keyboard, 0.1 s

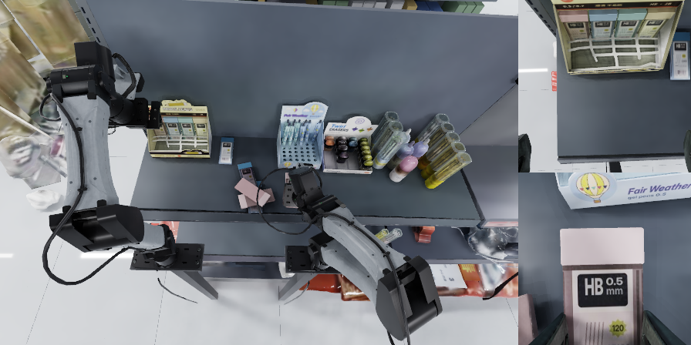R 134 794 390, -11 77 62, 99 14 1, 47. L -294 544 461, 2 89 45, 100 -2 0, 98. Camera 844, 2 87 50, 100 -3 0

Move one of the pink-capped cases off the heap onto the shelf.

R> x6
